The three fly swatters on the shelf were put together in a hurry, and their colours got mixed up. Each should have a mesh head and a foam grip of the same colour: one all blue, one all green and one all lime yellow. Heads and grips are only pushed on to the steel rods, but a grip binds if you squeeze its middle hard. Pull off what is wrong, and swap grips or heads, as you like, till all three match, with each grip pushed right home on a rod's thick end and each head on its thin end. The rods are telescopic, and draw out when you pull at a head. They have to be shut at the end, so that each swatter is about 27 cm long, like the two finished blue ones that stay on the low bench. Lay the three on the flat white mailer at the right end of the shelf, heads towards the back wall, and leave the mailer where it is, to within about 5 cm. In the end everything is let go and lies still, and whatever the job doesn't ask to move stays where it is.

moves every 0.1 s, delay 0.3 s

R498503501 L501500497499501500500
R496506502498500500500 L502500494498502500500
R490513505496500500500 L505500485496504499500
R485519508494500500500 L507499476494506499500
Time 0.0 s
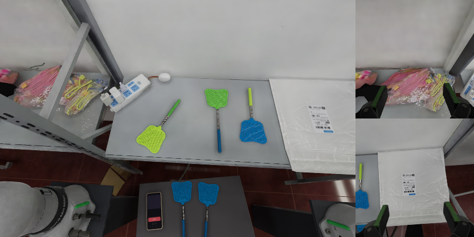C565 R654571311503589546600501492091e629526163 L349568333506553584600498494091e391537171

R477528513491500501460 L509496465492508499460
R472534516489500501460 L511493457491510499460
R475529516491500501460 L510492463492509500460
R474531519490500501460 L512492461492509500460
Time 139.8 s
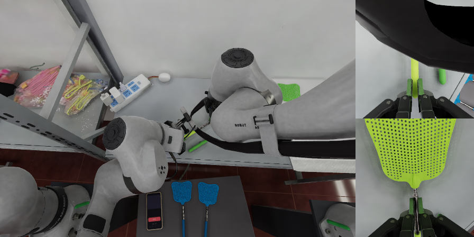C565 R530657318500600500551500414009e591517252 L500657301542588525552499415012e446555180

R468503485495498509491 L535482526509501491490
R469503487496498509492 L532483525508501492490
R467502484496498509492 L533483524508501492490
R466502483497498508492 L531484523507501493490
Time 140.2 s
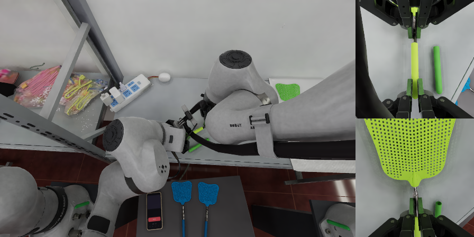C565 R525657314495600496551499414008e591517253 L504655302547584527553497415012e447556180

R465502482498498507492 L531485522507501494490
R465502482498499507492 L530485521506501495490
R464502481498498507492 L530485521506501495490
R464502481498498507492 L530485521506501495490
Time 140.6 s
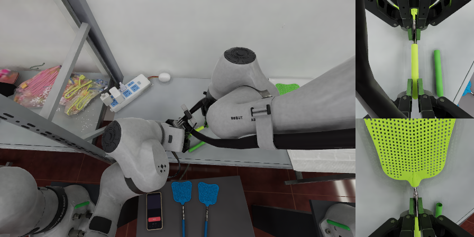C565 R526657315493600494551498414008e592517254 L505654303549582528553498415012e447557180

R464502481498498506492 L530485521506501495490
R464501481498498506492 L530485521506501495490
R464501481498498506492 L530485521506501495490
R467501483498498506492 L527487520506501495490
R469501484498498506492 L525489518506501495490
R475501488498498506492 L519493514506501495490
R481501492498498506492 L513497511506501495490
R487501495498499506492 L507501507506501496490
R493501499499499506492 L501504503506501497490
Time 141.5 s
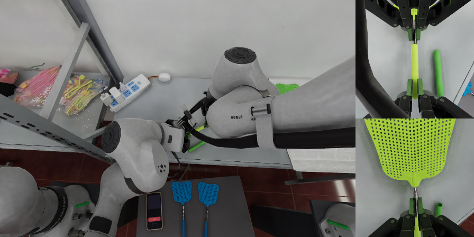C565 R526657315493600493551498414008e592517254 L505654303550582529553498415012e447557180

R495501500499499505492 L499505502505501498490
R498501502500499505492 L497505501505501499490
R499501503500499504492 L498504503504501500490
R499501504500499504492 L498503504503501501490
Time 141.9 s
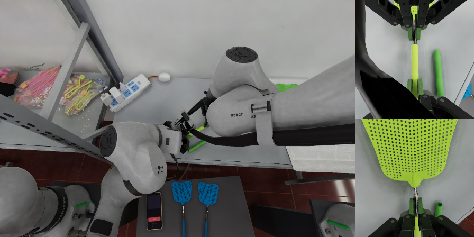C565 R525657315491599492551498414008e592517255 L505655303552580530553497415012e446558179

R500501505500499504492 L499502504503501501515
R500501505500499504492 L499502504503501501515
R500501505501499504492 L499502504503501501515
R500501505501500503492 L500502504503502501506
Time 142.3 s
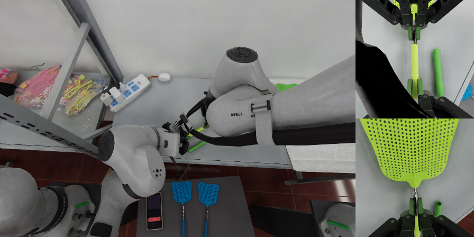C565 R525657315490599492552498414008e592517255 L505656302554578531553497415012e445560178

R500501505501500503492 L501501503503502501500
R501501506501500503492 L501501503502502501500
R501501506501500503492 L502500503
R501501506501500503492 L502500503
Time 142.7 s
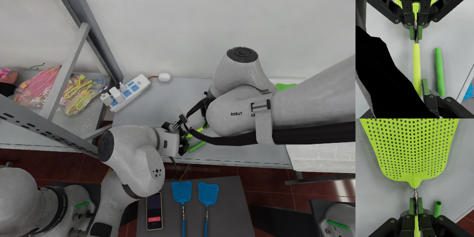C565 R525657314490599491552498415008e592517255 L504656302553578532554498416027e445560178

R501501506501500503492 L502500502
R501501506501500503492 L502500502
R501501506 L502500502
R507500507 L501495502
R511498508 L500490501
R523496511500499501492 L501482498
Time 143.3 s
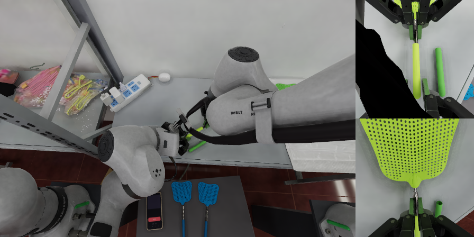C565 R525657315489599491553499415008e592517255 L504656302553578532554498416027e445560177

R534493514501498501492 L501474493501502503500
R533493513501497500492 L501476492500502503500
R538494510501495500492 L506484484497501505500
R542495506501492500492 L510494479495500507500
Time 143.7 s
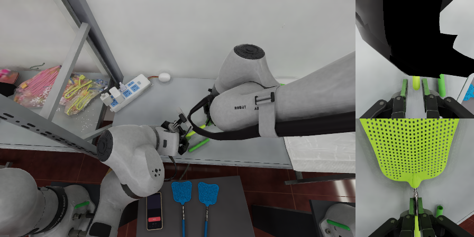C565 R528657318488599492553499415008e594516256 L504654303553578533553499415027e444560177

R547496504501490499492 L515499475493500509500
R538497503501492499492 L515499480495500506500
R539496503502492499492 L516499484495499505500
R541496503503490499492 L514501487496499504500
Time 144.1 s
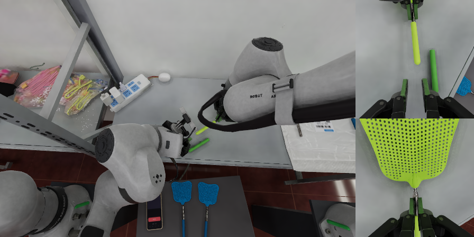C565 R538656321488599491557500417008e598514257 L504650300551580532552501414027e441558175

R548497504503489498492 L513502488496499505500
R541497503502491498492 L512501490497500504500
R543497504502490498492 L509500494498500502500
R544496504503489498492 L507499497
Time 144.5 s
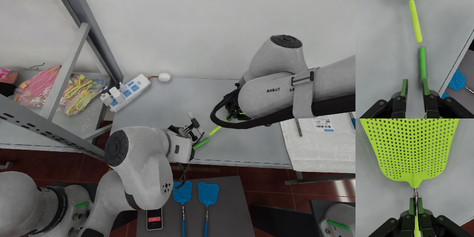C565 R550656322488599491564500423008e604511256 L508651295545585528552501414027e440555175

R549497505503488498492 L505499498
R541497504502490498492 L505499499
R543496504502490499492 L505499499
R544496505502489499492 L505499499
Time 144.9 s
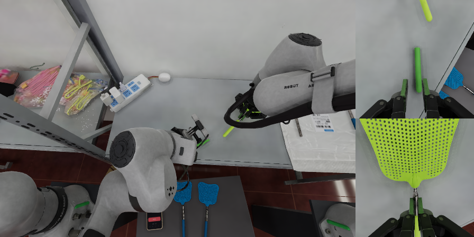C565 R562655322490599491571501430008e609509256 L509652293544586527551501414027e440554176

R549496505503488498492 L505499499
R541496505503491498492 L505499499
R542496505503490498492 L504499499
R543496505502489499492 L503500500
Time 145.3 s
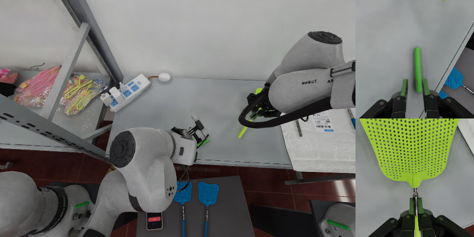C565 R574655323491599491578501438008e613507255 L509652293544586527551501414027e440554176

R548497505502488498492
R541497505502491498492
R543497505502490498492
R543496505503489499492
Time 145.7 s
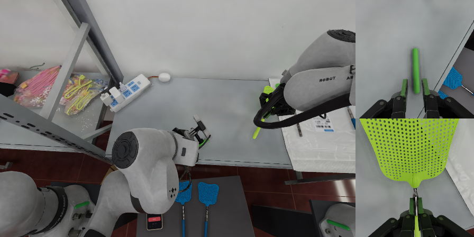C565 R586655324493599491584501446008e618505254 L510651292543586526551500414027e440553176

R548496506503488499492
R541496506503491499492
R543496506502490498492
R544496506502489498492
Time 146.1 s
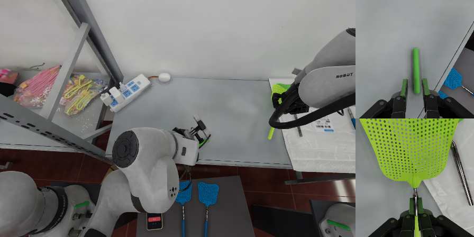C565 R599655325494599492589501454008e622504253 L510651293543586526552500414027e440553176

R548496506502488498492
R540497506502491498492
R542497506502490498492
R544497506503489498492
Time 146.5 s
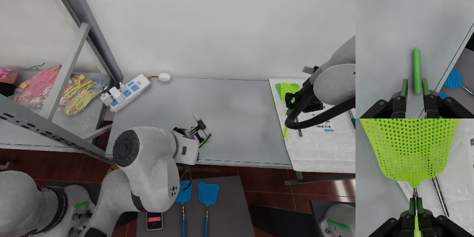C565 R611654326495600493593502463008e625503252 L510652293543586526552500414027e440553177

R549497507503488498492
R541497506502491498492
R543496506502490498492
R544496506502489498492
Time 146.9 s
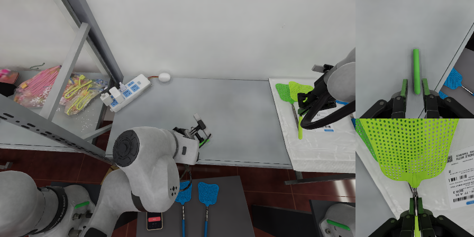C565 R623654326497600493596501472008e629503252 L510652293543586526552500414027e440553177

R546497506502489498492
R540497506502491499492
R536501506502492498492
R530505507502493498492
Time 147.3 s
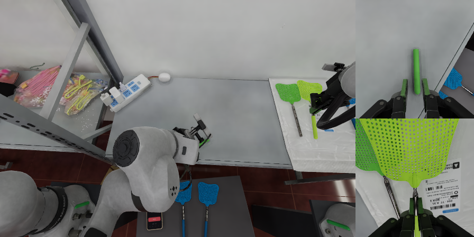C565 R634654327498600494598501482008e631503252 L510652293543586526552500414027e440553177

R526508507502493498492
R524510506501494498492
R518513506501497498492
R513515506
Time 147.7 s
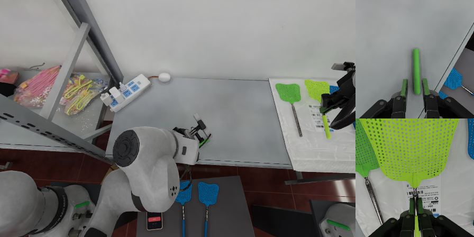C565 R643653327498600495599502488008e634503252 L510652293543586526552500414027e440553177

R509516507
R508516507
R507516507
R506514507
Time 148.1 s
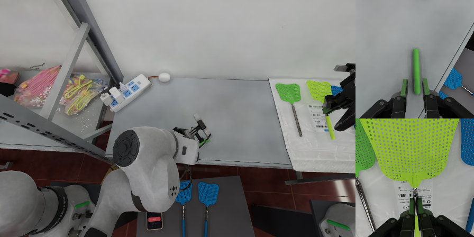C565 R647655327498600496600501493008e634504254 L510652293543586526552500414027e440553177

R506513508
R505510508
R505508509
R505506509
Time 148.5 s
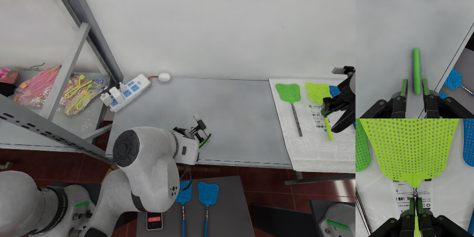C565 R648658327498600496600501493008e633505257 L510652293543586526552500414027e440553177

R505505509
R506505509
R506505509
R506505509
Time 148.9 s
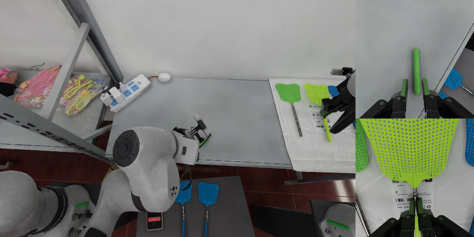C565 R648659327499600496600501493008e633505258 L510652293543586526552500414027e440553177

R505505509
R505505509
R504505508
R504504508
R504504508
R504504508
R504504508
R504504508
R504504508
R503504506
R503503504
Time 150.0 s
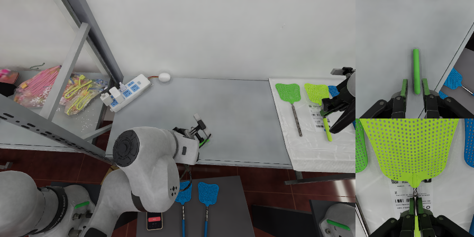C565 R648660327499600496600501493008e633505258 L510652293543586526552500414027e440553177

R502501503
R502500502
R502500502
R502500502
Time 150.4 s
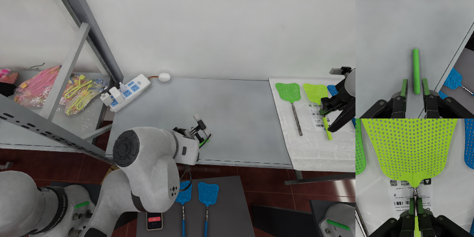C565 R649661328500600496600500493008e632506260 L511652293543586526552500414027e440553177

R502500502
R502500502
R502499502
R501499501500499500519
R501500501500499500519
R501500501500499500518
R500500499500500500510
R499500498
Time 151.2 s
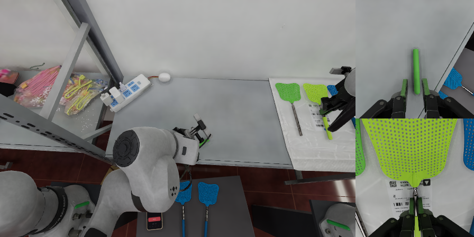C565 R649661329500600496600500493013e632506260 L511652293543586526552500414027e440553177

R498499498
R498499497
R498499497
R498499497
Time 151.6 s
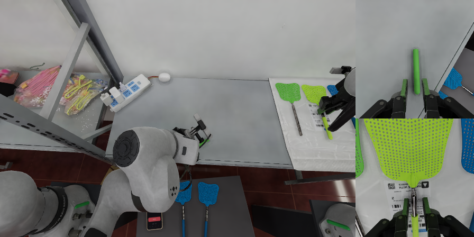C565 R650661330500600497600500494027e632506261 L511652293543586526552500414027e440553177

R498499497
R498499497
R498499497
R498495497
R498491497
R494483498
R491474498
R478468498
R466464497500501501500
R455470496
R450478494
R452486491499501500500
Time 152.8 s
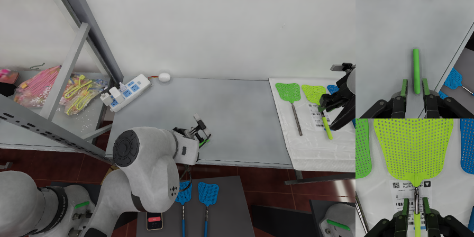C565 R647657331500600498600499494027e632505258 L510652293543586526552500414027e440553177

R464491489
R471494489
R476494490499501499500
R479494491
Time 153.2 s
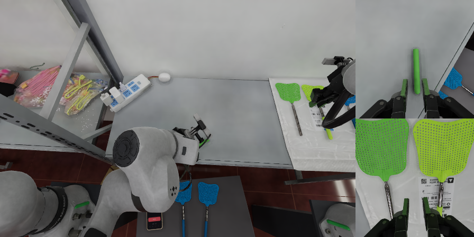C565 R636652333499600500600501494027e632503253 L510652293543586526552500414027e440553177

R480494492
R483494493
R486494493
R487494494
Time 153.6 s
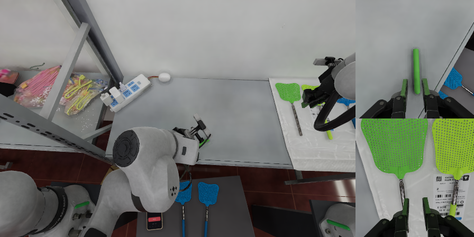C565 R627652333500600500600500494027e630503253 L510652293543586526552500414027e440553177

R488494495
R488494495
R489494496
R492493496
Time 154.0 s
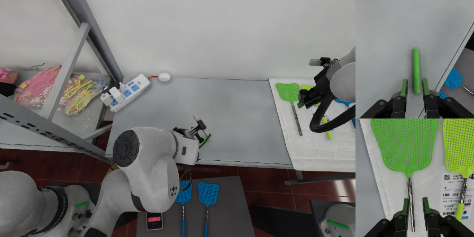C565 R623652332499600500600501494027e629503252 L510652293543586526552500414027e440553177

R494493497
R496493497
R497493497
R497494496
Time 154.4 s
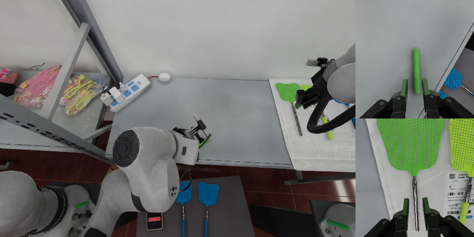C565 R621652332499600500600501494027e628503252 L510652293543586526552500414027e440553177

R497494496
R498494496
R499495496
R499495496
R499495496
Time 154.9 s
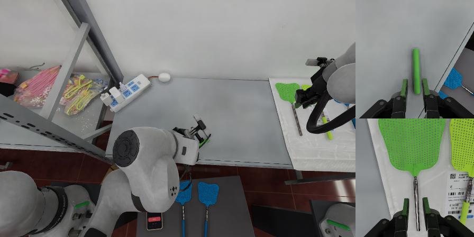C565 R620652332500600500600500494027e628503252 L510652293543586526552500414027e440553177

R499495496
R499495496
R499495496
R500496495
R500497496
R502498497
R502499497
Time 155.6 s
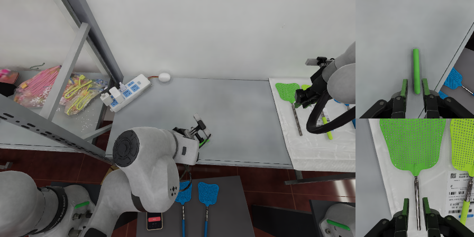C565 R620651332500600500600500494027e628503252 L510652293543586526552500414027e440553177

R502500497
R502500497
R502500497
R502500497
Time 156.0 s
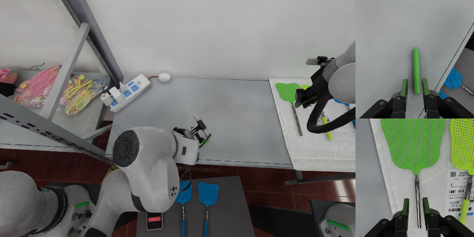C565 R620650332500600500600500494027e629503251 L510652293543586526552500414027e440553177

R501500498
R501500498
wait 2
R501505500501499500500 L500503499
R501510501 L500506498
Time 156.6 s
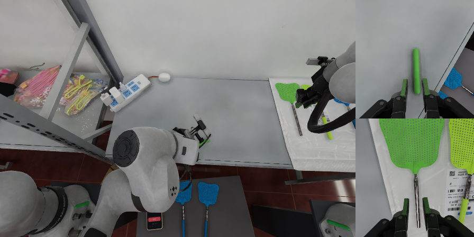C565 R620650332500600499600500493027e629503251 L510652293543586526552500414027e440553177

R502517503 L500513497
R502522505 L500518496
R502526508 L500522496
R502526509 L500520498
R501525509 L501517501
R500523510502498501500 L502515502
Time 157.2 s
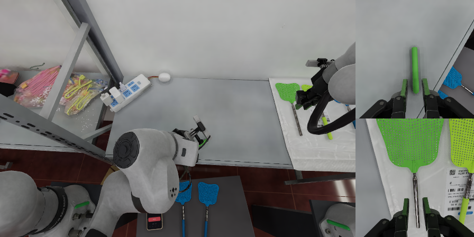C565 R621652331501600498600499493027e628503252 L510654292543587525551500414027e440553176

R499521510502498501500 L504515502
R499520511502498501500 L504516502
R500518511502498501500 L505515503
R501517512 L506514503
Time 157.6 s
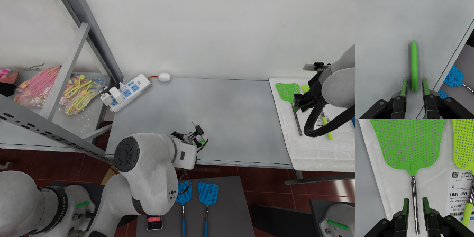C565 R621656330501600498600499493027e627504255 L509657291543587526551500414027e440556175

R501516512 L506512503
R502514512 L507510503
R501512511 L506509502
R501510511 L506508502
